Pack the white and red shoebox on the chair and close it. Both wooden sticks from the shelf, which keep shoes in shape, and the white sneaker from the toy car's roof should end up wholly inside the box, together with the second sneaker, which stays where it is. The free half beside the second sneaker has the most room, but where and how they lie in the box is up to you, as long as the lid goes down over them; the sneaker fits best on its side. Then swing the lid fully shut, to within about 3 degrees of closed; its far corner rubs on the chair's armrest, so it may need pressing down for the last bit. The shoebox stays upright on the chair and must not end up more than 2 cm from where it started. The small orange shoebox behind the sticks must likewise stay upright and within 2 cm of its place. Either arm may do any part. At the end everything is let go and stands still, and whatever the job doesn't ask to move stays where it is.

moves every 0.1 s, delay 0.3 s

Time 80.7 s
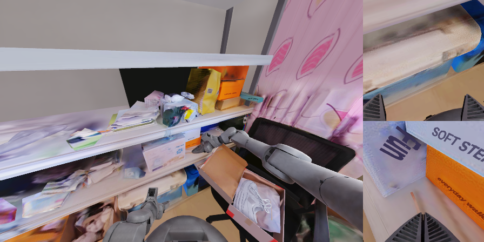C530 R522665401428567518523499597001e579585304 L463691326500585553600501499118e445605203 E500530

R502493498499503499500
R504492496499504499500
R505492496499504500500
R504496496498503500500
R502499498
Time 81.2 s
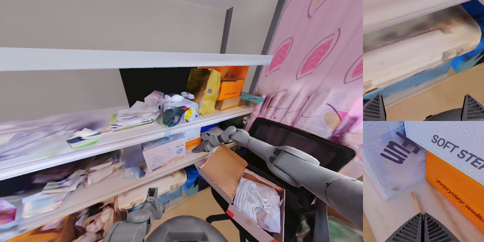C530 R522662401429568519525498597001e583585302 L463691326500585553600501499118e445605203 E500530

R501498499499502500500
R501497500
hold
hold
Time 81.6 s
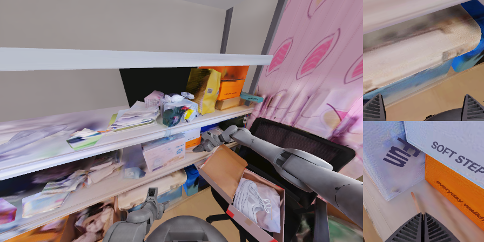C530 R523660400430569521528499596001e588586299 L463691325500585553600501499118e445605203 E500530

hold
hold
hold
hold
hold
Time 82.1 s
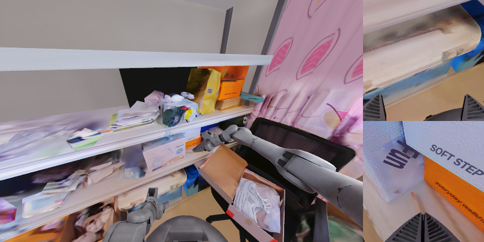C530 R523659400431569521529499596001e590586298 L463691325500585553600501499118e445605203 E500530

R505491495500505500500
R510481491500508500500
R521475479498512498500
R528467474498516497500
R532475468497517496500
R532486466497516497500
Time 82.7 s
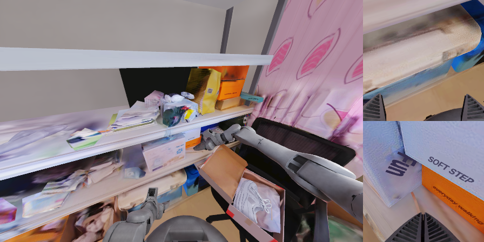C530 R525652399432568528537499593001e598586292 L463691325500585553600501499118e445605203 E500530

R534492465497516498500
R536495462497517497500
R536503462496517497500e513507456
R534510462496516498500e506511456
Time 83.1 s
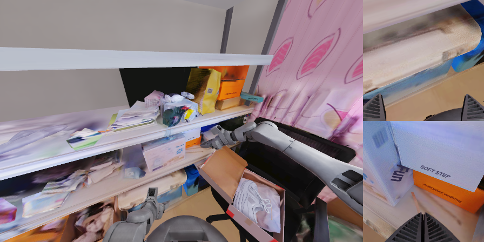C530 R537637390442569544560499580001e613585276 L463691325500585553600501499118e445605203 E500530

R533518459496517500500
R536521459496517500500
R535524459496517500500
R532522462496516501500
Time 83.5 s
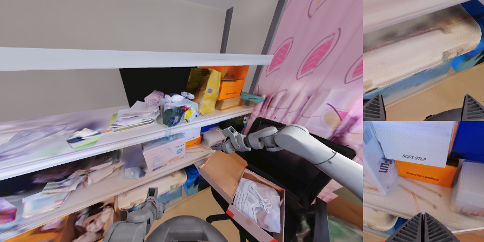C530 R553632379457570557579498562001e618586260 L463691325500585553600501499118e445605203 E500530

R533520463497517501500e493506450
R537518464498518501500e493502449
R536516466498517501500
R533515467498517501500
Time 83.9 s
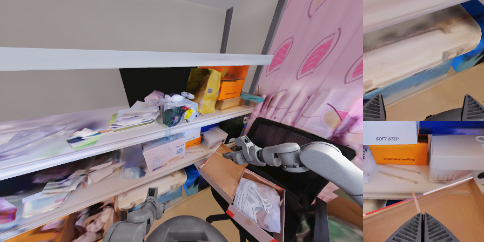C530 R568636368471571564590499543001e616592243 L463691325500585553600501499118e445605203 E500530

R536513468498518501500
R538514467498519502500e485497458
R536514469499518501500e487493460
R534515471499517500500
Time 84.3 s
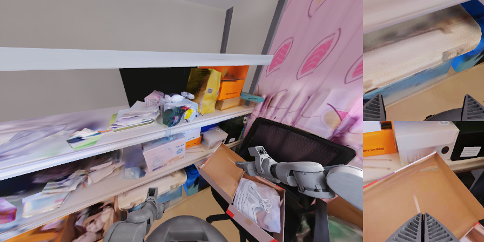C530 R584640356488572568598499518001e611594224 L463691325500585553600501499118e445605203 E500530

R534516472499518501500
R537517474500520501500
R533517477500519500500
R527518479500518500500
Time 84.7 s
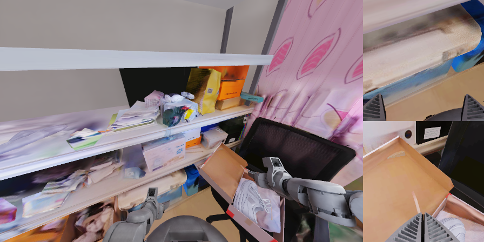C530 R601646342507573568599500490001e603594208 L463691325500585553600501499118e445605203 E500530

R527520480500519501500
R528522479500520501500
R528523480500519500500
R526523482501518500500e459513500
